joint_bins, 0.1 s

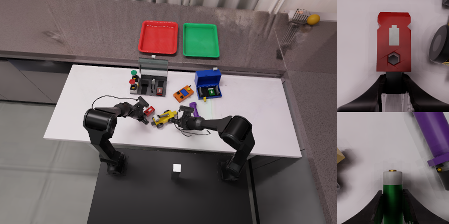R joints 56 105 -50 -42 35 99, 251 -62 34, 42 -5 -91, -13 -99 0, 22. L joints -11 95 -33 -57 18 85, 280 187 30, 31 -29 -91, -68 -73 0, 16. Camera -179 37 995, 46 0 -89, 5 -100 2

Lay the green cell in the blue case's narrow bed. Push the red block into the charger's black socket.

119 123 124 134 130 110 0 127 124 121 147 132 99 0
